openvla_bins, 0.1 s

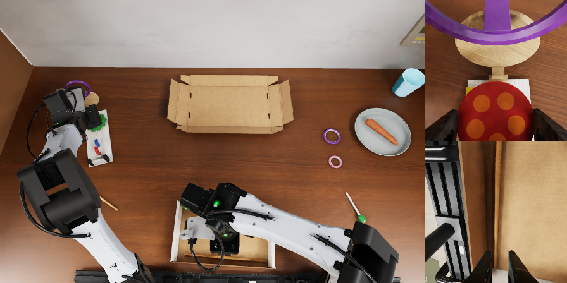R 29 263 711, 0 64 77, 6 -77 64, 14. L -420 -92 921, -18 -29 94, 97 -24 11, 57. Camera 868, -1 -42 -91

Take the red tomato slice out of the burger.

128 128 128 128 128 128 35 128 129 129 127 128 128 136
